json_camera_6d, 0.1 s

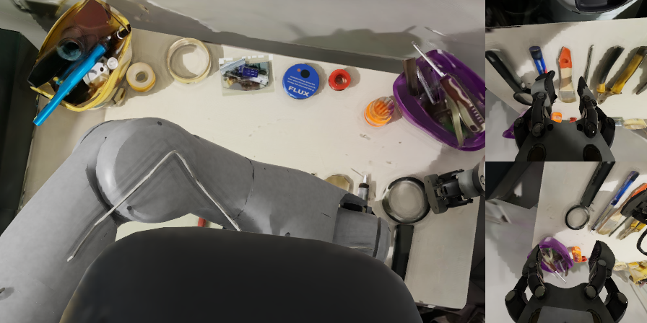R 334 43 900, -4 18 98, -97 23 -8, 94. L 148 139 1003, 6 16 98, -98 -18 9, 40. Camera 1047, 0 -16 -99
{"right": {"position": [0.334, 0.043, 0.900], "rotation": [0.237, 0.958, -0.163, -0.971, 0.228, -0.076], "gripper": 0.094}, "left": {"position": [0.148, 0.139, 1.003], "rotation": [-0.192, 0.970, -0.148, -0.979, -0.180, 0.093], "gripper": 0.040}}

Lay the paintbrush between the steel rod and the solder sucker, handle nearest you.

{"right": {"position": [0.334, 0.043, 0.900], "rotation": [0.238, 0.957, -0.164, -0.971, 0.228, -0.077], "gripper": 0.094}, "left": {"position": [0.133, 0.123, 0.953], "rotation": [-0.191, 0.970, -0.149, -0.981, -0.182, 0.073], "gripper": 0.040}}
